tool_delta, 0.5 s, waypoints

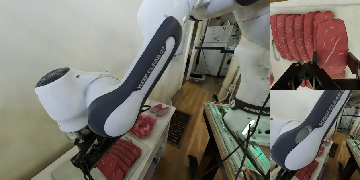R -126 400 270, 11 98 17, -61 21 -76, 56. Camera 523, 0 41 91, 100 -1 0

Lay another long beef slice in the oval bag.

R497351489477502499486
